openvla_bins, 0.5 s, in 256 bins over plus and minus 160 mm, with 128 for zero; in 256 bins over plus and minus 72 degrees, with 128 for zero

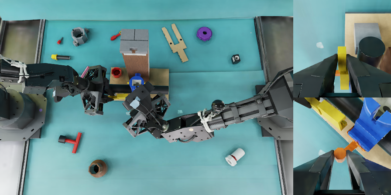R -34 29 733, -45 -28 85, 74 -65 18, 13. L -123 -2 746, 39 24 89, 3 -97 25, 9. Camera 784, -2 -26 -96

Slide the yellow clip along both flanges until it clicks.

129 128 128 128 128 128 0 129 129 127 128 126 129 0
